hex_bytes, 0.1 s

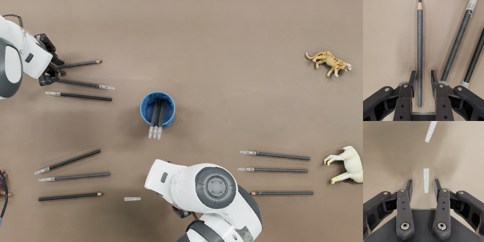R -30 862 -79, -28 96 -11, -38 -1 92, 39. L -330 866 254, 17 99 2, 16 0 -99, 27. Camera 883, 1 99 12, 100 -1 0

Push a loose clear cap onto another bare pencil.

7F47E97FB7FD7F88008BB7FF8117F4800800800AF1
